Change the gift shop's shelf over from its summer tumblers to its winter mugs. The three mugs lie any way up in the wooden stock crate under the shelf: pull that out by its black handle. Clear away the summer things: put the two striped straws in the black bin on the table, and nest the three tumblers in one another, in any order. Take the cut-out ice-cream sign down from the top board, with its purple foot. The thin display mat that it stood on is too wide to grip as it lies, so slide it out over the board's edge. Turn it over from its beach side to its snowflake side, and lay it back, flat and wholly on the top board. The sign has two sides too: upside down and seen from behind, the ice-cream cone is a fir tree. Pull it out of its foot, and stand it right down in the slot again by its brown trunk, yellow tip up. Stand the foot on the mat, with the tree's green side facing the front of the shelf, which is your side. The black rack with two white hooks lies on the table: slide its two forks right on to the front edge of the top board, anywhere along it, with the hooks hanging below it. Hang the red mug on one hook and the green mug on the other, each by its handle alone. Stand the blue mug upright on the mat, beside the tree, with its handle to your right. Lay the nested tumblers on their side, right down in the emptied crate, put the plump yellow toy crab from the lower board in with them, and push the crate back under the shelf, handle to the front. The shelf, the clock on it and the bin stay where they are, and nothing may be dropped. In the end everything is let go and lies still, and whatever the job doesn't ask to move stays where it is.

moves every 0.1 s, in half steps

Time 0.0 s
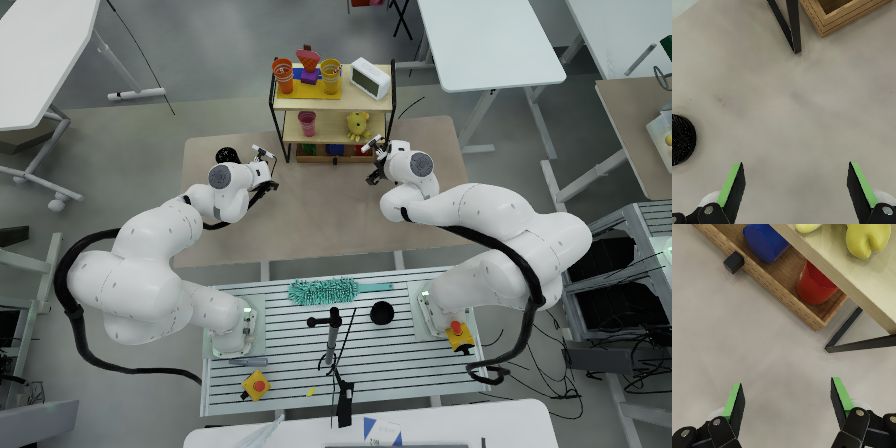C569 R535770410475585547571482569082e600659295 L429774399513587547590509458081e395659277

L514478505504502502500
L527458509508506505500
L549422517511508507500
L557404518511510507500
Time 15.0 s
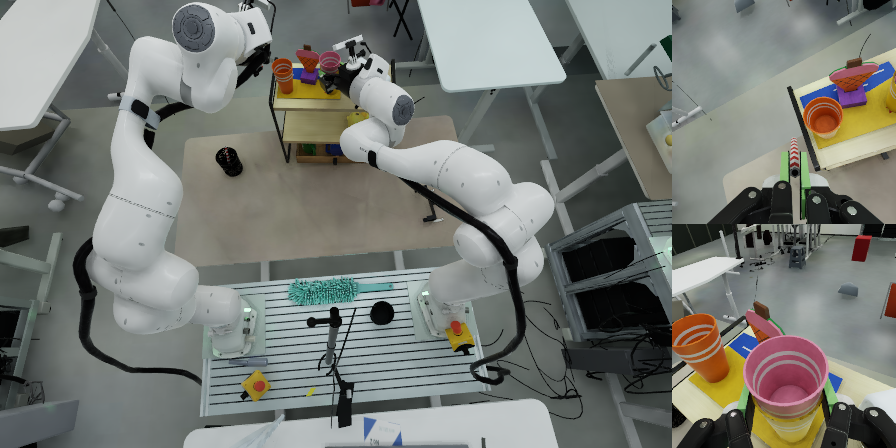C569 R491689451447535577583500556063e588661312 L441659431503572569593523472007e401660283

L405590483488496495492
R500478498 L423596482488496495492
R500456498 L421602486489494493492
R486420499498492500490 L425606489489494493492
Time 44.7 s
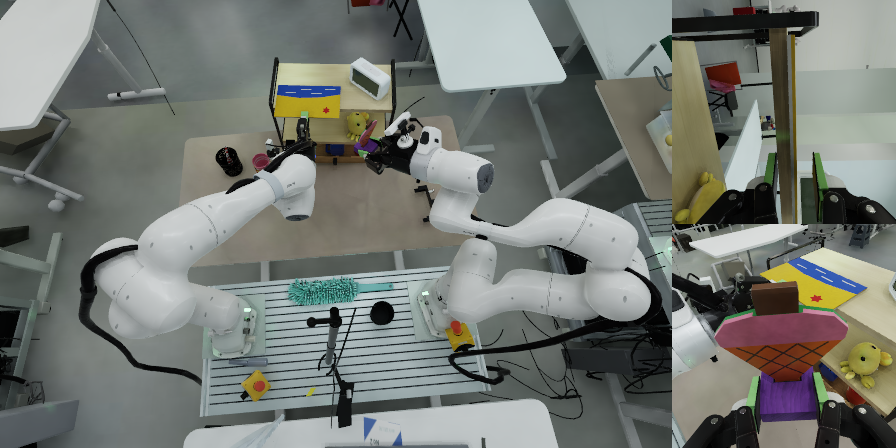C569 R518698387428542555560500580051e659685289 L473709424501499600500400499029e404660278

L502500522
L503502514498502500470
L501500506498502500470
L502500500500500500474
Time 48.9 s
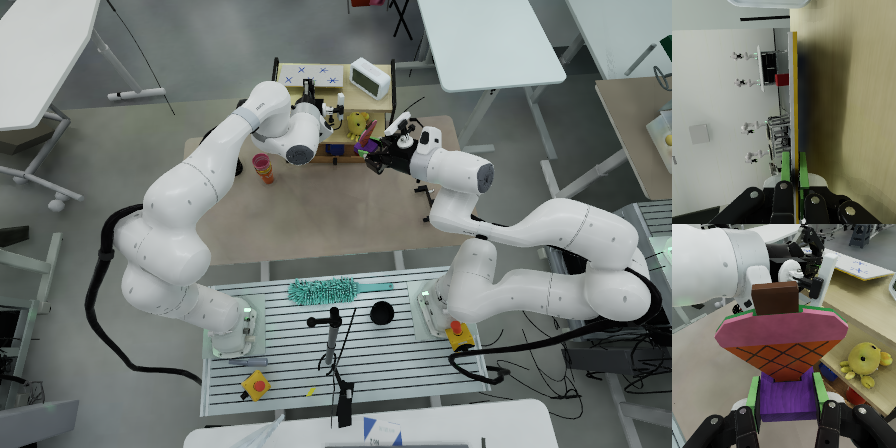C569 R518698387428542555560500580051e659685289 L475701449502528596500596472006e406663299

hold
hold
hold
hold
L500498500500500500524
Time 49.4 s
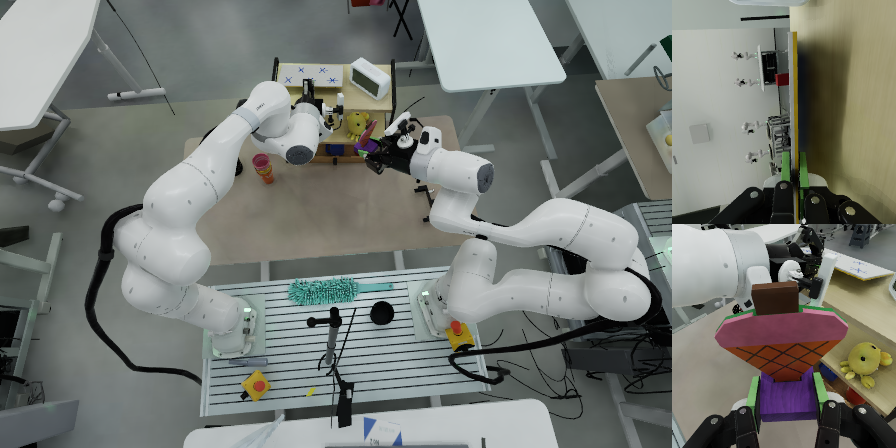C569 R518698387428542555560500580051e659685289 L475701449502528596500596472006e406663299

L500498500500500500524
L500500500500500500522
L500502500500500500513
L500506498490500501505
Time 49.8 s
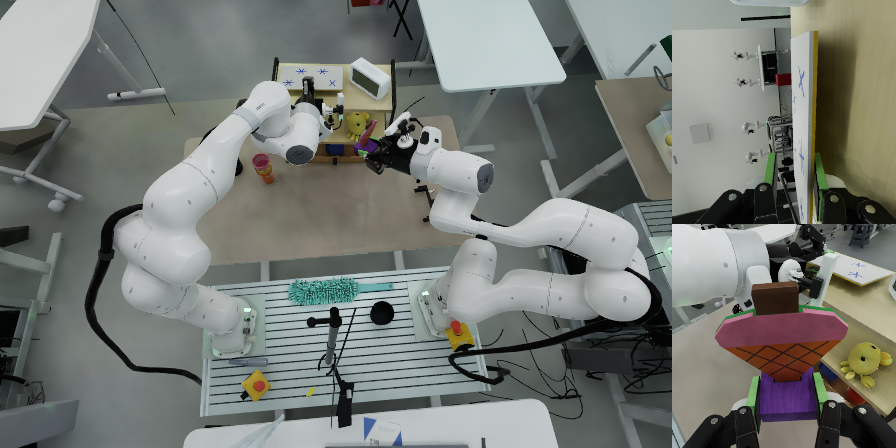C569 R518698387428542555560500580051e659685289 L475702449502528596500596472029e406663299

L500508498478500500500
L500510498462500500500
L500510500454500502500
L500514498460500500500
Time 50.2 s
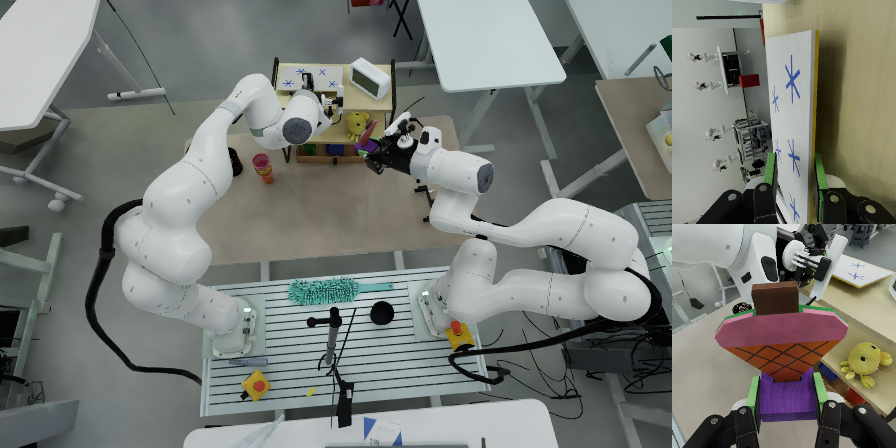C569 R518698387428542555560500580051e659685289 L475703448501548588500588452029e406663300

L504510496470502501500
L503504486486502501500
L500502476
L499502468
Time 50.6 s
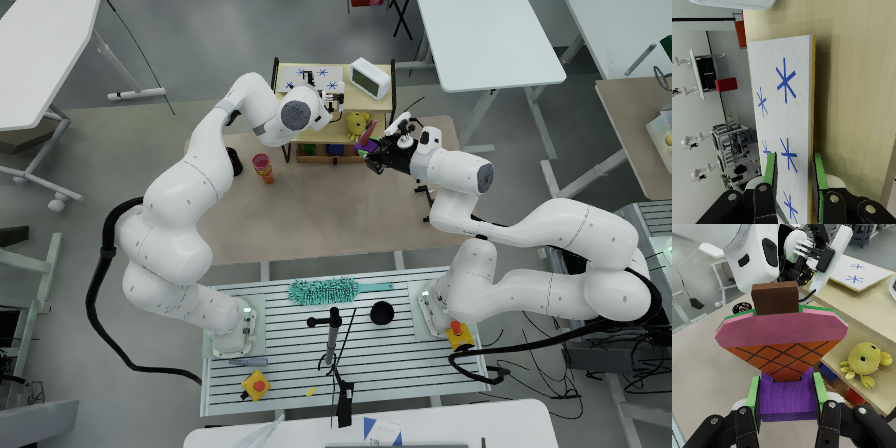C569 R518698387428542555560500580051e659685289 L475704445502559581499581441029e406663299

L497502466
L498472454
L498448438502500502500
L498438415518516524500
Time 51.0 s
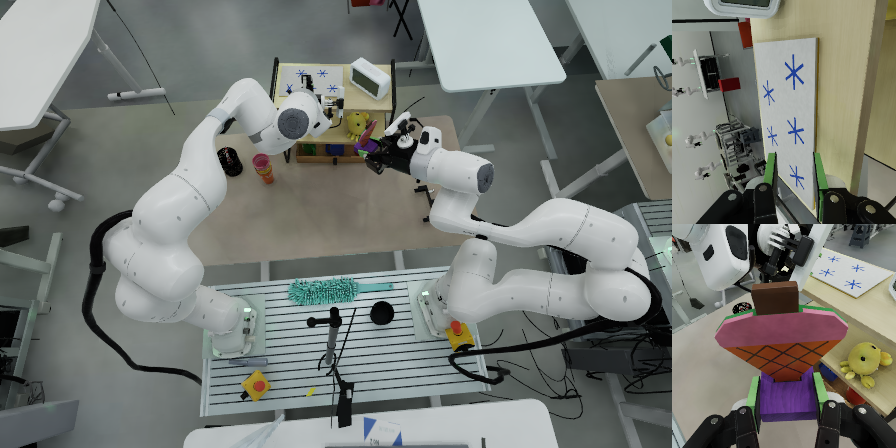C569 R518698387428542555560500580051e659685289 L475696435502556583494583444029e404661289

L499452405532532545500
L506476398541540552500
L508478396541538554500
L523480390543538554500
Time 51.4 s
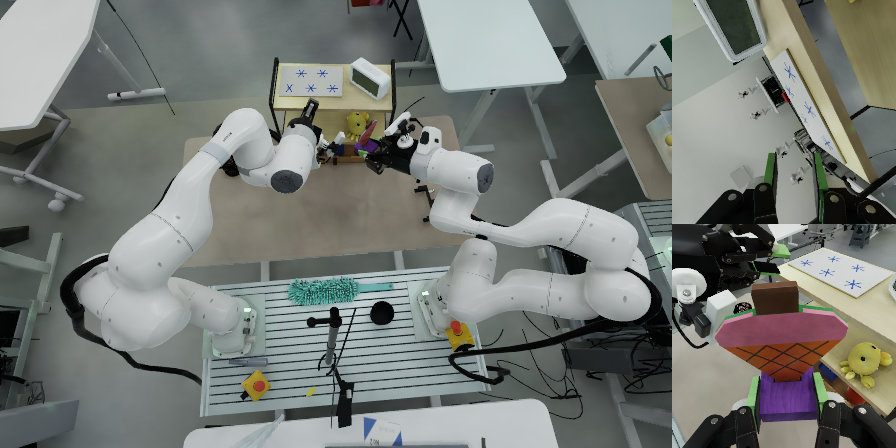C569 R518698387428542555560500580051e659685289 L478689414510533594449583476029e398660268

L531486388543538552500
L539490389543540552500
L543490394543540554500
L556488397541540554500
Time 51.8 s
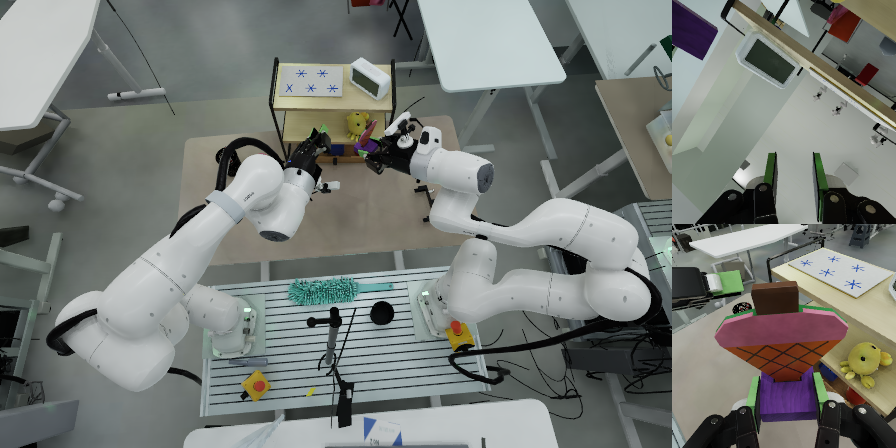C569 R518698387428542555560500580051e659685289 L486687394527513596421560514029e395663252

L566490400541540552500
L577494411541540552500
L584496422543542554500
L568498460532532541500
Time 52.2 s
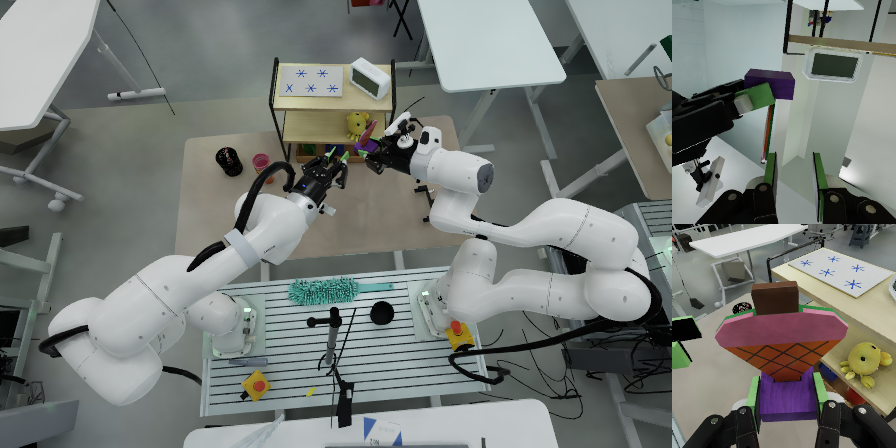C569 R518698387428542555560500580051e659685289 L504684373554499584417511554029e390665248

L549498493521522528500
L521502510509510515500
L510502501502504504500
L498498496
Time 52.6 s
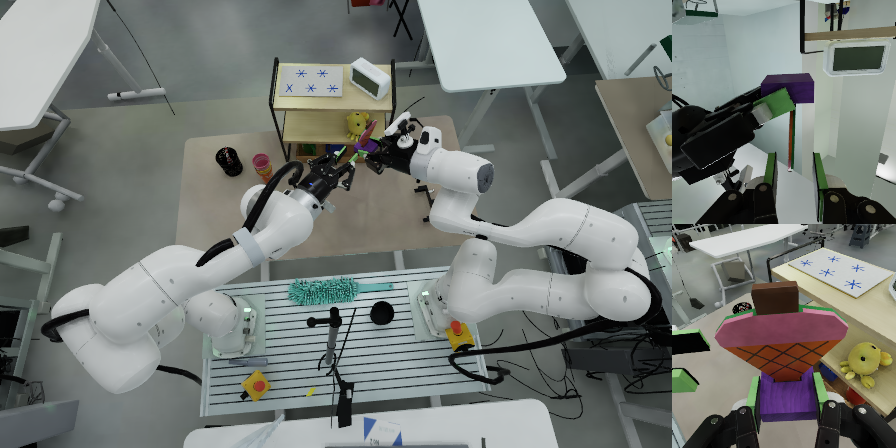C569 R518698387428542555560500580051e659685289 L508684373560500580420500560029e390663253

hold
hold
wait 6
L516500522
L530502543
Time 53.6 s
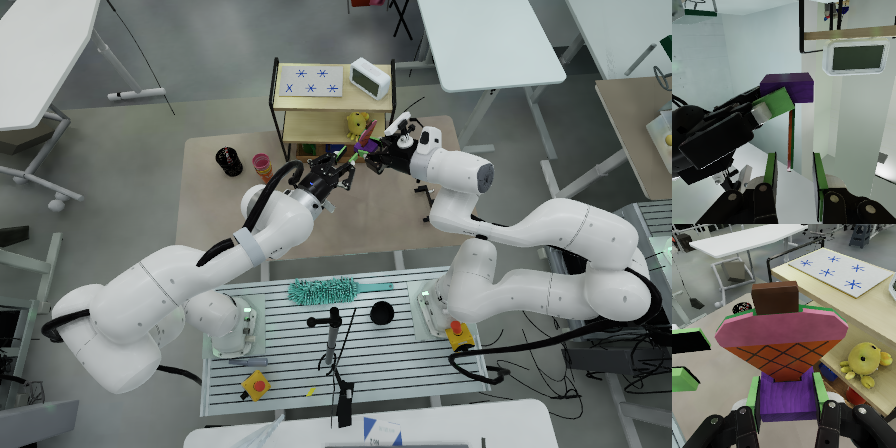C569 R518698387428542555560500580051e659685289 L509684375560499580420500560029e391663254

L541502556
L539502552
L525496529
L518498518
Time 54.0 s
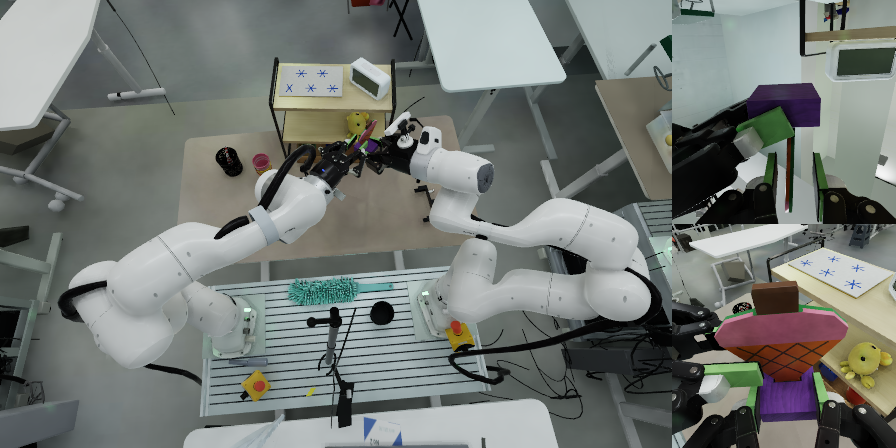C569 R518698387428542555560500580051e659685289 L515685383560500580420500560029e396660264

L507500509500500498470
L506498505500500498470
L502500502500500500473
L502500500500502500483
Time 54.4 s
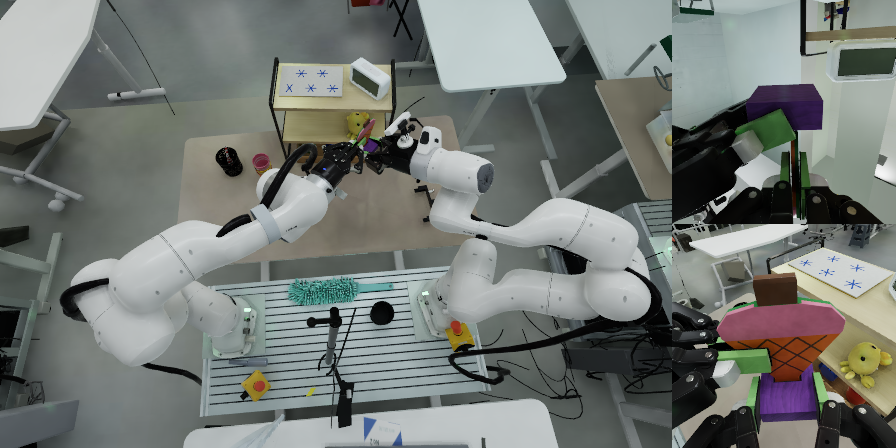C569 R518698387428542555560500580051e659685289 L516685384560499580420501560007e397660265

L502500502500500500492
L502500502500500500493
L502500502500500500493
L502500502500500500493
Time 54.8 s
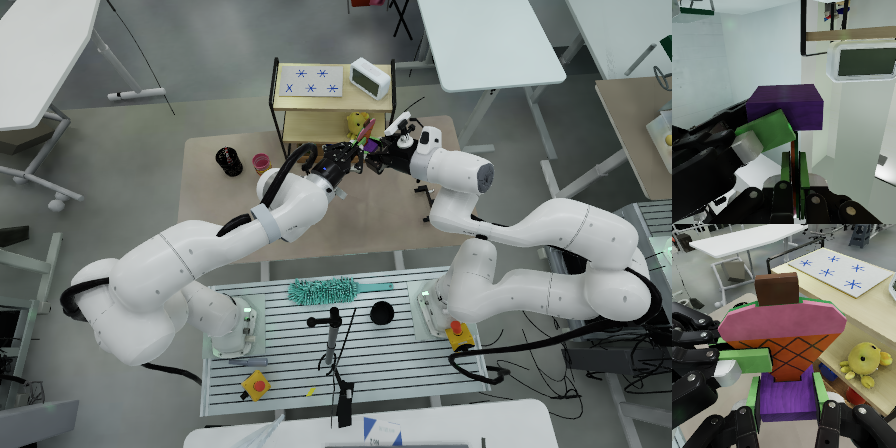C569 R518698387428542555560500580051e659685289 L516685384560499580420501560006e397660265

L500486500
L500470500
L500460500e491500505
L498460500e492500503
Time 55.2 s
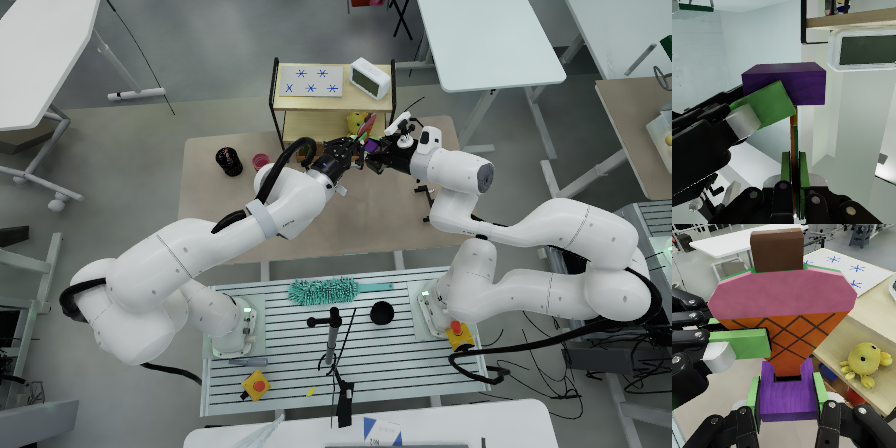C569 R518698387428542555560500580051e659685289 L516680385560499580420501560006e397660265

L498480500
L500494498
L500504498486500483493
L500502498473500465493
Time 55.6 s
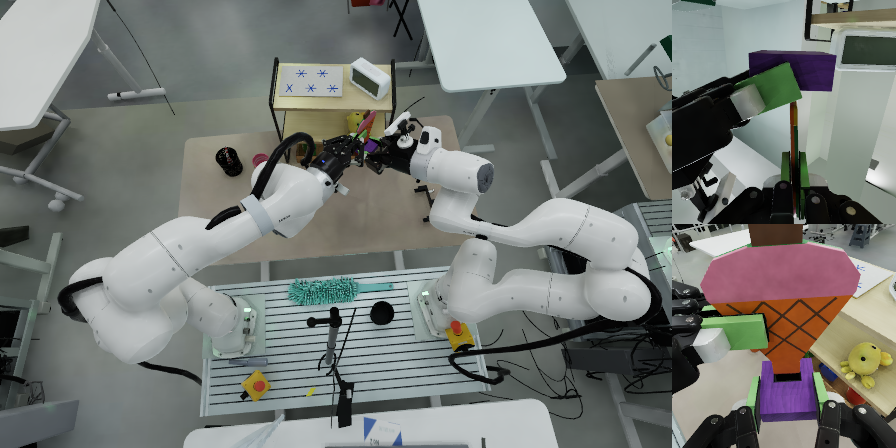C569 R518698387428542555560500580051e659685289 L516677385560500580420512559006e396660266

L500500500459502446493
L500500500448500431493
L500500498445500426493
L500500498445500426493
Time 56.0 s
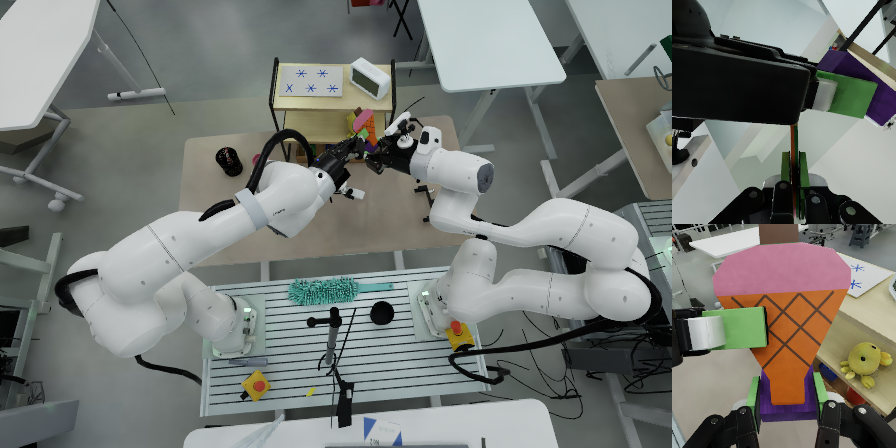C569 R518698387428542555560500580051e659685289 L516677385560500580442569543006e393660269

L500500498445502426493
L500500500445500426493
L500500498445500426493
L500500498447500426493
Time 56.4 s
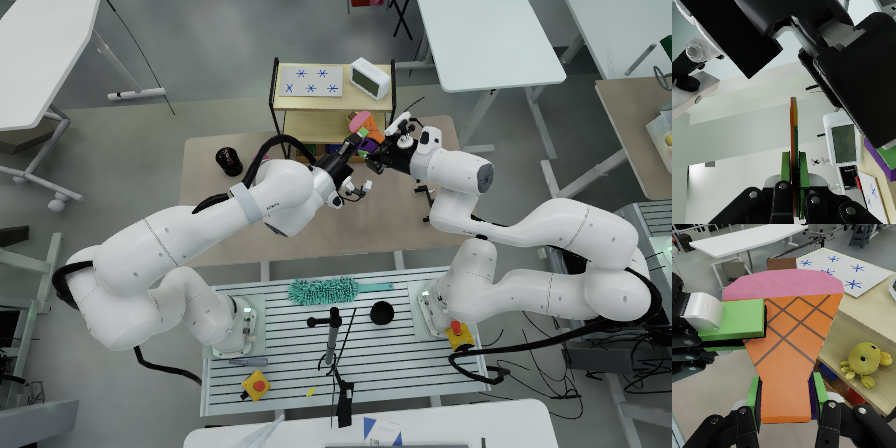C569 R518698387428542555560500580051e659685289 L516677385560500580490599507006e390660272

L498500500447500426493
L498500498445500426493
L498500498445502426493
L498498498445502426493
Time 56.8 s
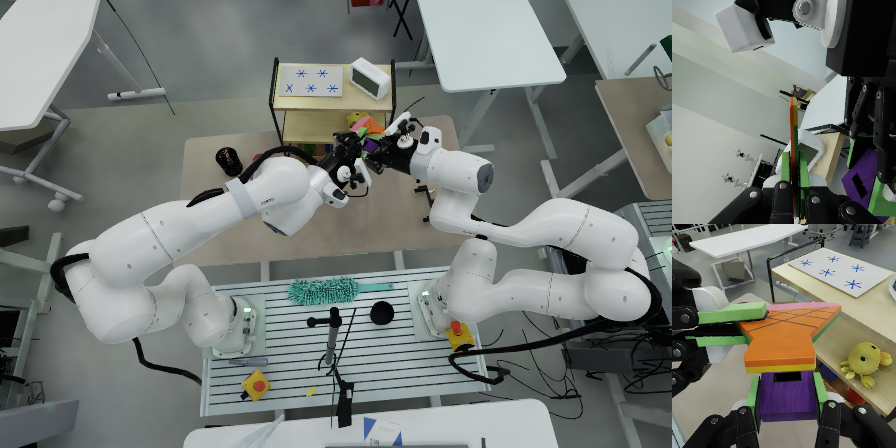C569 R518698387428542555560500580051e659685289 L516677385560500580543584467006e387660275

L498498498445500426493
L500498496445500426493
L498500498445500426493
L498502498445500426493
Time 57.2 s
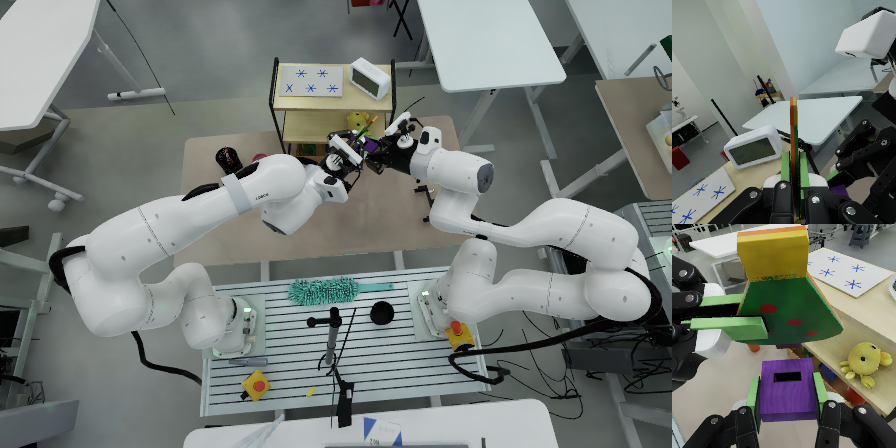C569 R518698387428542555560500580051e659685289 L516677385560501580576529442006e384660278

L498500498459500442493
L498498496472500459493
L498508498486500481493
L498514500
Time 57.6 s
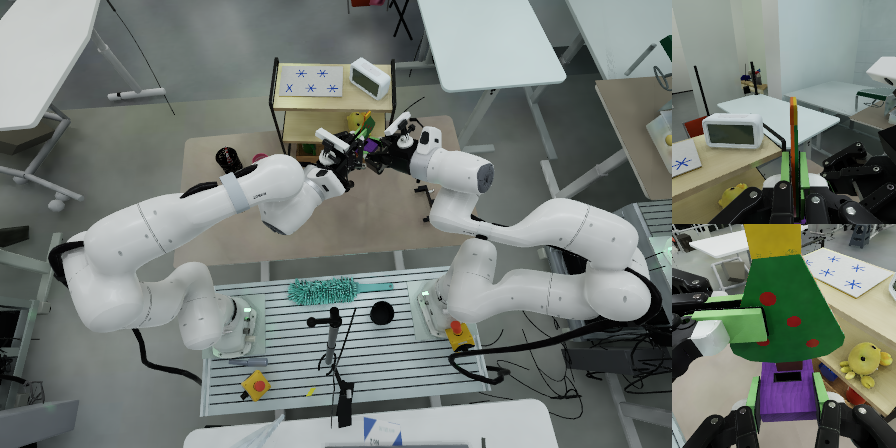C569 R518698387428542555560500580051e659685289 L516678385560500580580499440006e382660280

L498512498
hold
hold
hold
L500498496
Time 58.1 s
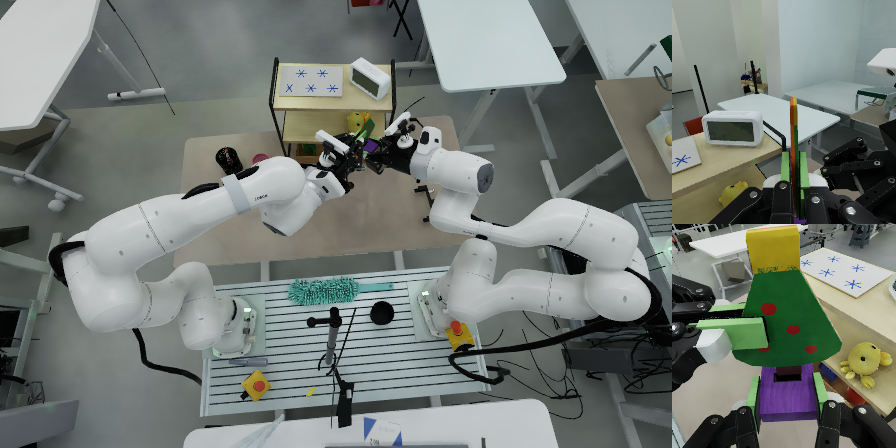C569 R518698387428542555560500580051e659685289 L516679385560500580580499440006e382660280

L500500496498500504493
L500500496
hold
hold
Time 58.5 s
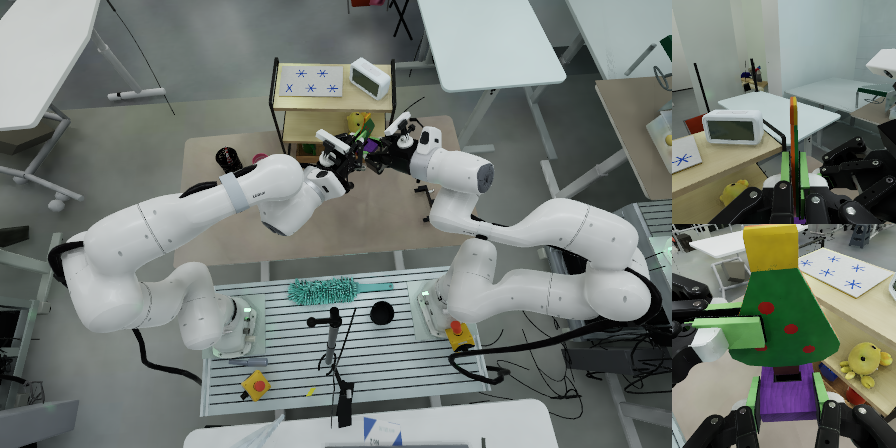C569 R518698387428542555560500580051e659685289 L516679384560502580580500440006e382660280

hold
hold
hold
L502506500
L502510500
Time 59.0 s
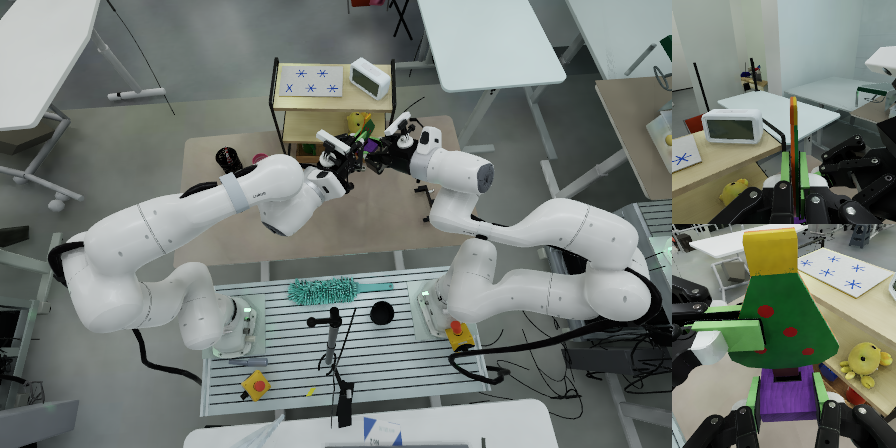C569 R518698387428542555560500580051e659685289 L516680384560502580580500440006e382660280

L502516500
L500514502
L502512500
L502512500
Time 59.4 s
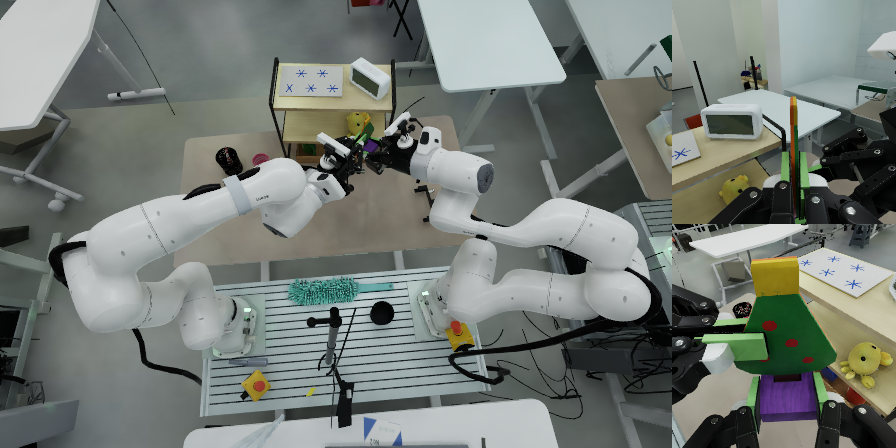C569 R518698387428542555560500580051e659685289 L516683384560503580580500440006e382660280

L502514500
L502514500
L502508500
hold
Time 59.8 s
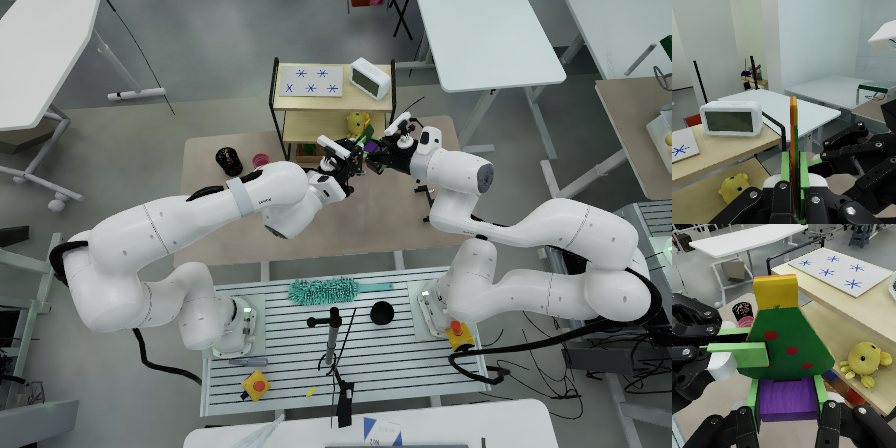C569 R518698387428542555561500580051e659685289 L516684384560502580580500440006e382660280

hold
hold
L502500500500502498523
L502500500500502498523
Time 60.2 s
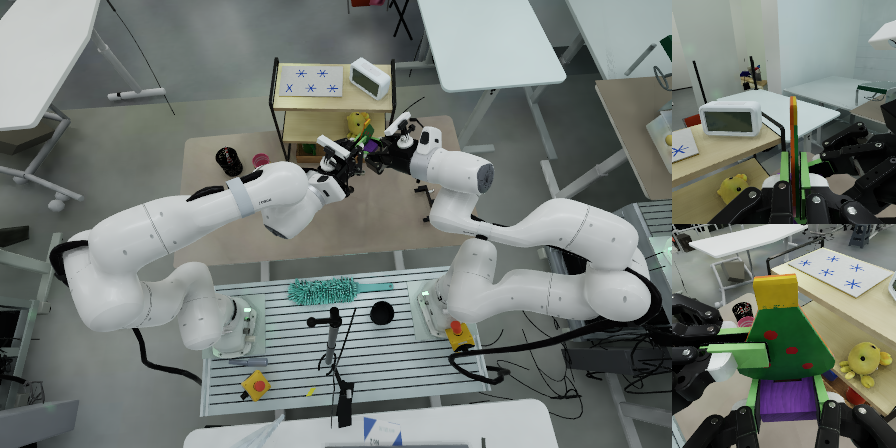C569 R519698387428542555561500580051e659685289 L516685384560502580580500440012e382660281

L500500500500502500522
L500500500500500500513
L489498487
L480498474
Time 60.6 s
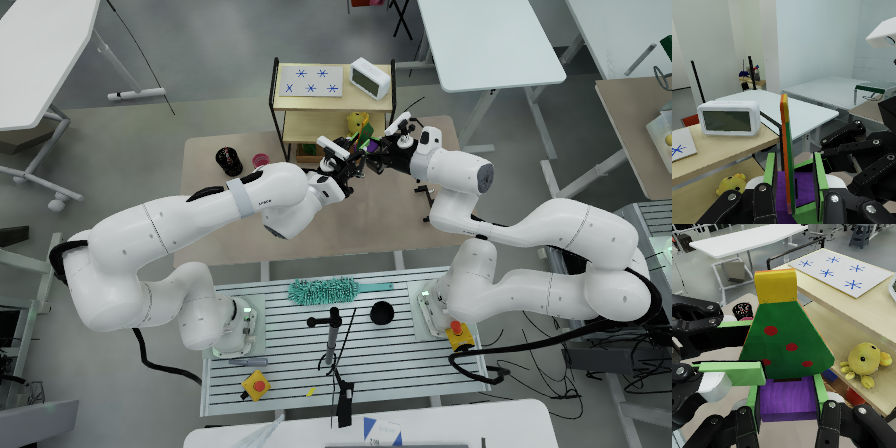C569 R518698387428542555560500580051e659685289 L516685383561502579579500439030e381661280

L471498467
L473500471
L462504458498496502500
L450508439
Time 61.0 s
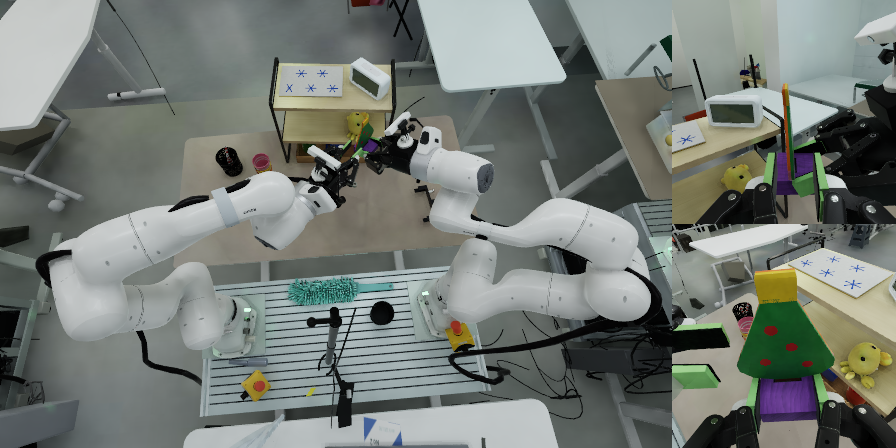C569 R518698387428542555560500580051e658683288 L510685375560503580580500440030e374662276

R500502518500512500490 L443552466490486503500
R502504536500524500490 L453598509482480504500
R496504580502542498490 L475628546479476510514
R490506607502550500490 L490612545481480506514
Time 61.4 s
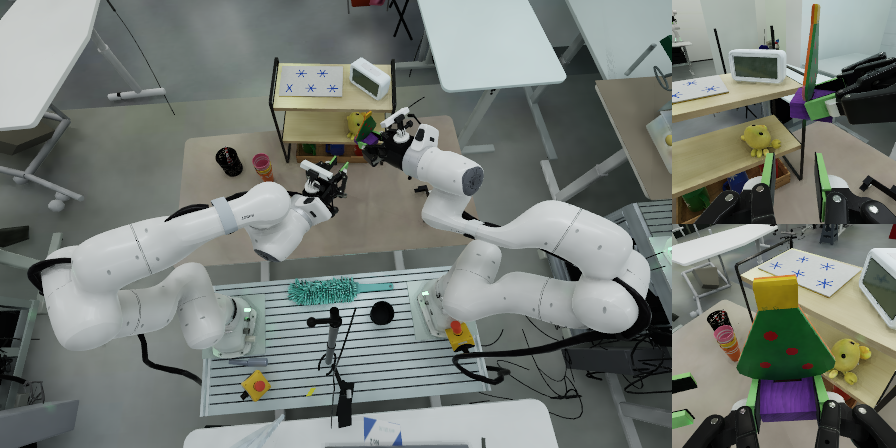C569 R519700397440543568575501566051e643674282 L502705377549515586587496451037e373663273

R478504622504550500490 L485604549483480504511
R473502616504544500490 L485608551483480506500
R469496612502538500490e344462529 L489608555483480506500
R463492611502536500490e374476554 L492606558482482504500
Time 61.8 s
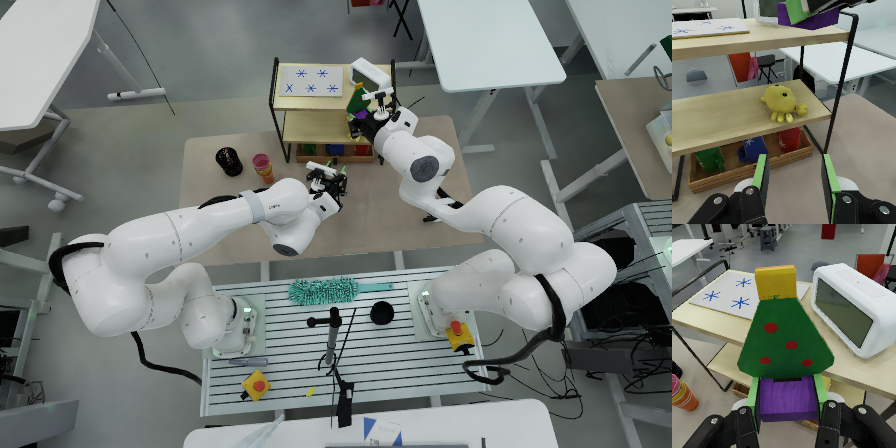C569 R514701421464542583592500540051e606661283 L498728388535528589594495465044e386660279

R453494610502532500490 L494606560482482504500
R447494607502530500490 L494606560481482506500
R440496603502526500490 L496604560483482506500
R436494604502526500490 L496604562483482504500
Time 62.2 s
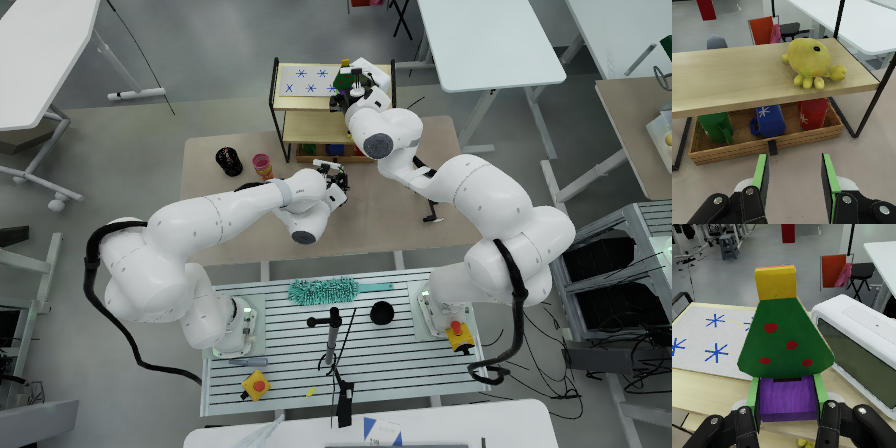C569 R503700442482542589598500520051e591660301 L496750400521541589598496479044e403661289

R428496599502522500490 L496604562482480504500
R426496595500520500490 L498604564482480504500
R441502569500514500490 L500600566481480506500
R457506546502512500490 L497602568481482506500
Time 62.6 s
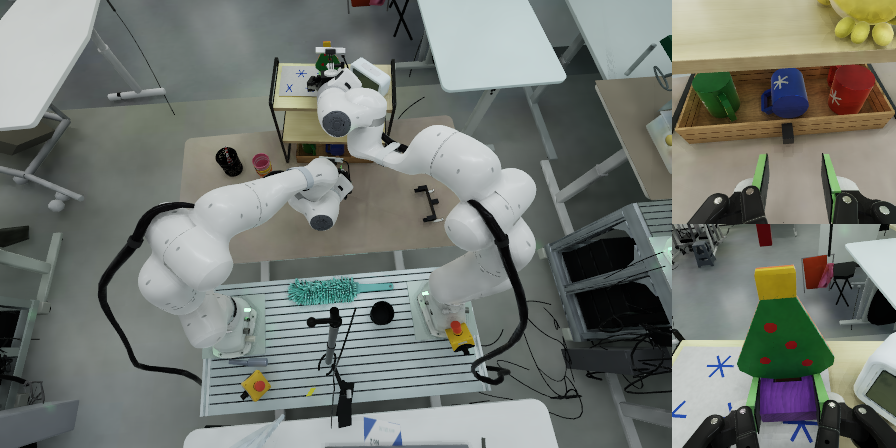C569 R490701458493542591600500507051e584664323 L495772413506553585600498494044e420667301

R482504518 L501574556483486504500
R495500506 L502546542488490503500
R502498502 L502512518494494501500
L502502504
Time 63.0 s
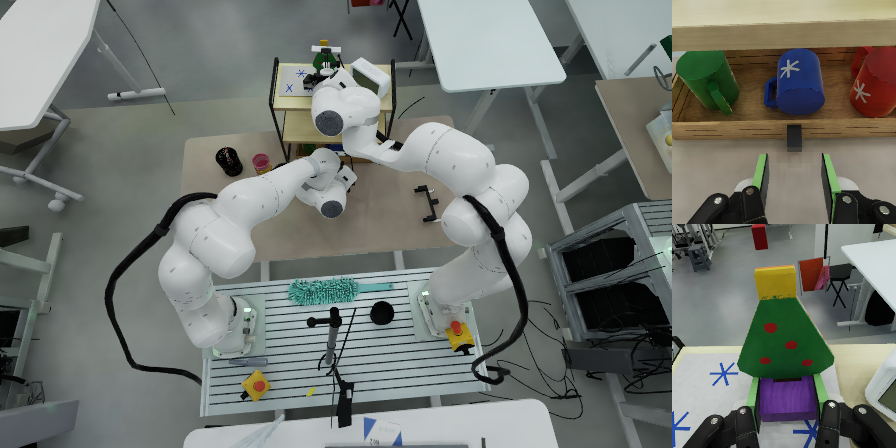C569 R488701460495541591600501505051e582665326 L494781420499559581600500501044e428672308

hold
hold
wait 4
R502516500
R502532500
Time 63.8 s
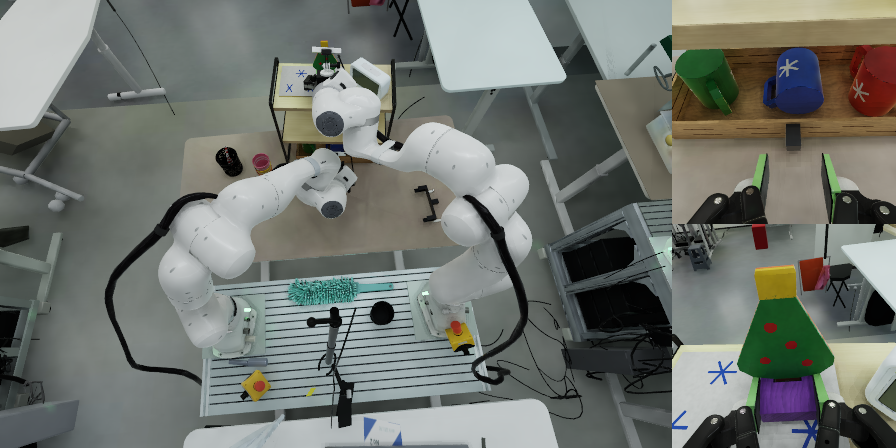C569 R489703460495541591600500506051e582665326 L495781420499559581600500501044e428672308

R502532500
R500518502
hold
hold
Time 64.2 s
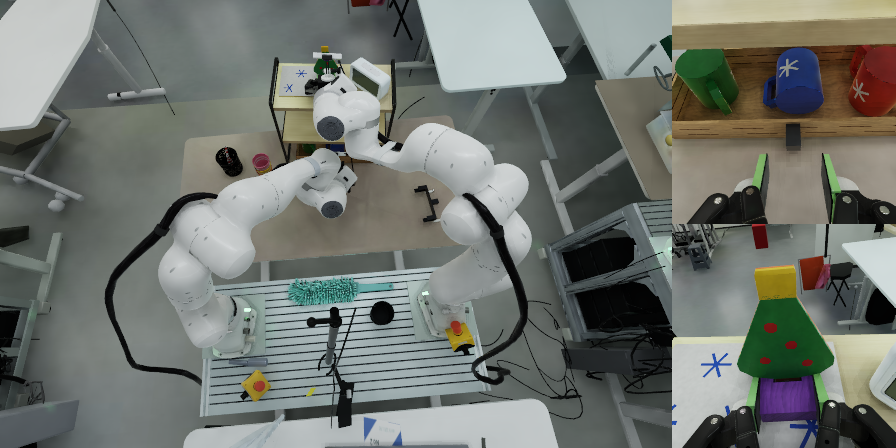C569 R489706460495541591600500506051e582666326 L495781420499559581600500501044e428672308

R500502500500500500525
R500502500500500500525
R500502500498500500525
R500500500500500500519
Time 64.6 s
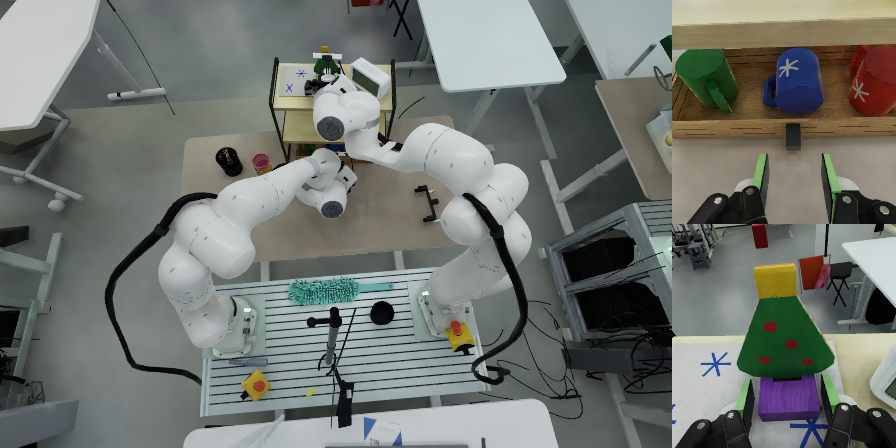C569 R489707460495541591600500506070e583665325 L495781420499559581600500501044e428672308

R500488476500500500510
R503476450
R505466406488494495500
R508466380479488490500
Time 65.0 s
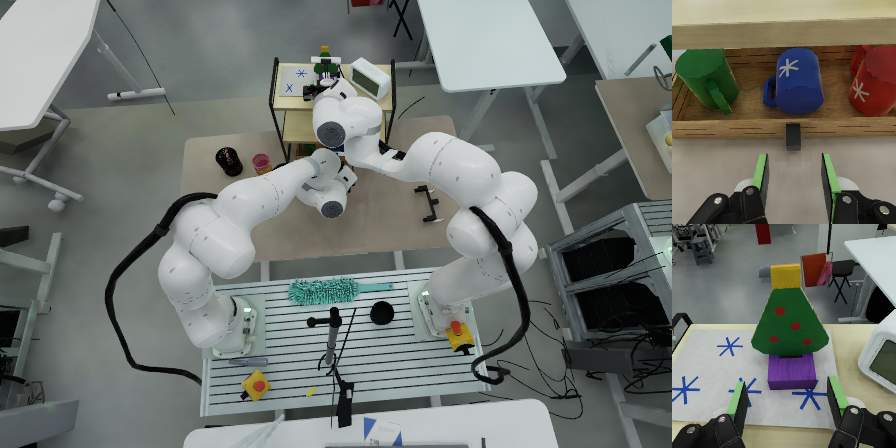C569 R488701448492545589600499509076e585662316 L495781420499559581600500501044e429672308

R527488372469482489460 L500514518
R550512378467478487460 L498526536
R577542395463476490461 L501536548
R588550406465476493470 L506532545
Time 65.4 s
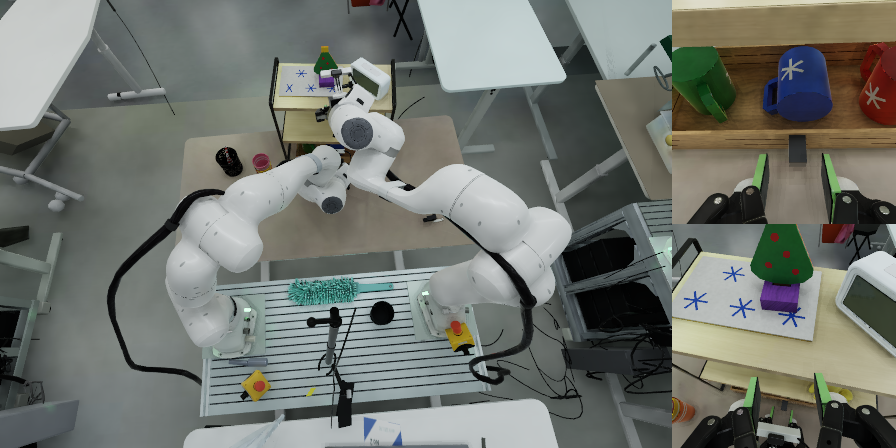C569 R499704425485565575597494525050e594659294 L494786426499559581600500502044e431676312

R596562419464474495479 L505518531
R598566427466472497489 L504512520
R603566438466470499500 L501508510500502500460
R602566442468470501500 L503502506500502500460
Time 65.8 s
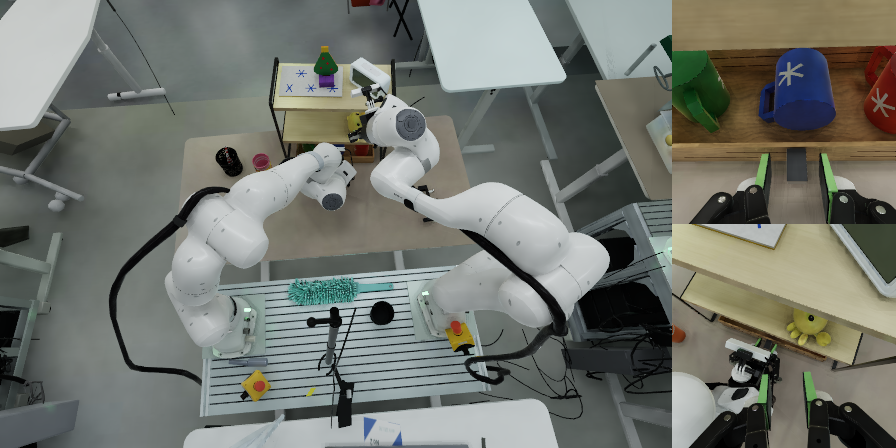C569 R520718411475581553590500544034e609661283 L494788430499559581600500501035e433678315

R602568446469470505500 L504500502500502500460
R602568448469470507500 L502500502502502500469
R603570452473468511500 L502502502500500500478
R603568458475468514500 L500502502500500500482
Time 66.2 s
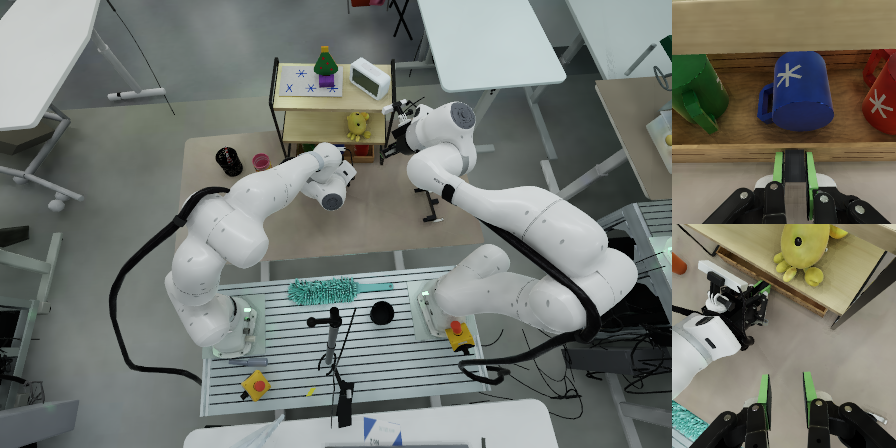C569 R542732402462588528578515560034e625665280 L494788430499559581600500501017e433678315

R602570462480466516500 L500502502500500500483
R600568464484464519500e555526491 L500502500500500500483
R602568466490464523500e551526491 L501502494
R604570468493462525500 L499502486
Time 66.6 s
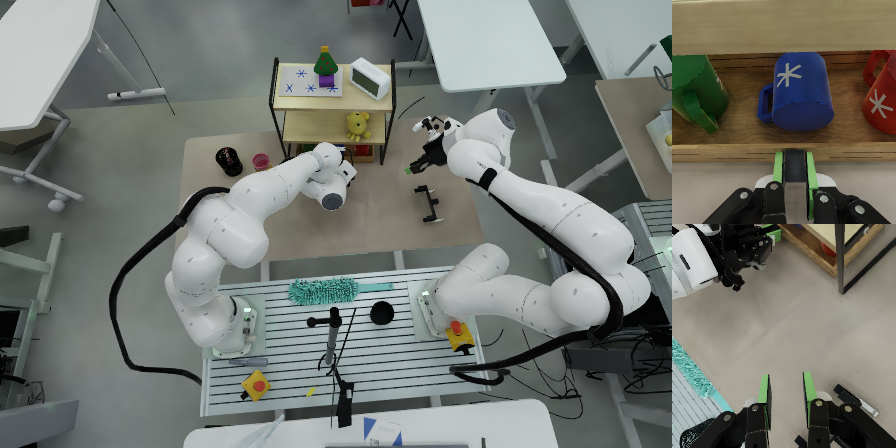C569 R564747394446584508558531576034e637670279 L494788430499559581600500501017e433678314

R601570470499460528500 L499502468
R599568471503460530500 L499502450
R601570476515456534500 L497502425
R603572478525452537500 L497502409500502500490
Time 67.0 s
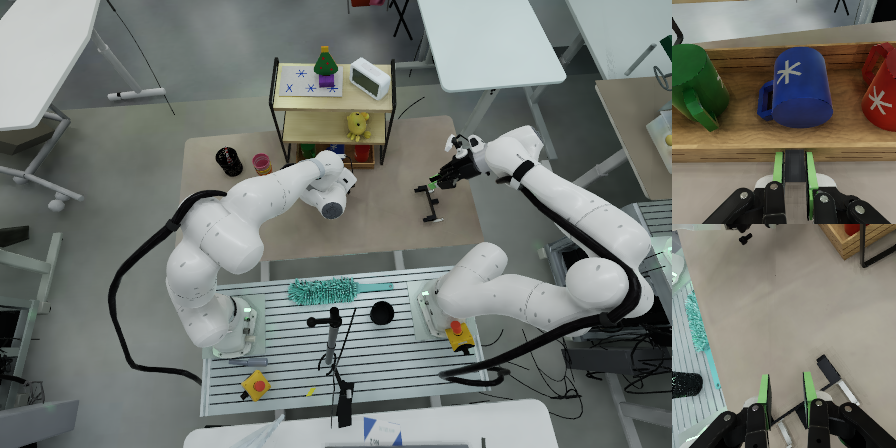C569 R582761389431572494530535589034e646675281 L495788422499559581600500501017e432675311

R602574480539446538500 L496502401
R600576482549442537500 L494500401
R568558486541456528500 L493500407
R539542492532470519500 L495500405
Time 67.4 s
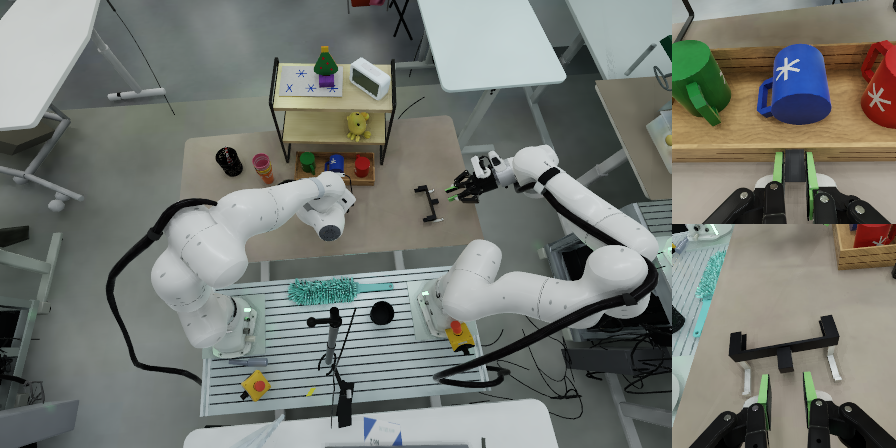C569 R602777385418555485486506599034e663689287 L494788401501559581600500499017e426669302

R510514497520484506500 L495500405
R502502496506494501500 L495500405500502500490
R500500500500500500500 L500500500500500500490
R500500500 L500500500
